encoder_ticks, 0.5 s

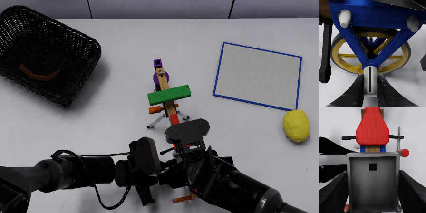R joints 57 92 -62 -17 50 48, 242 -44 147, 37 10 -92, 25 -97 0, 51. L joints -27 110 -36 65 -45 -23, 254 -1 49, 18 -80 -57, -97 -25 4, 13. Camera 28 14 931, 40 0 -92, 1 -100 0
2702,3098,1341,1856,2621,2599,51,1735,3294,1639,2793,1540,1790,13

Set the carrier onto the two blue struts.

2684,3122,1306,1899,2658,2552,10,1735,3294,1639,2793,1540,1790,0
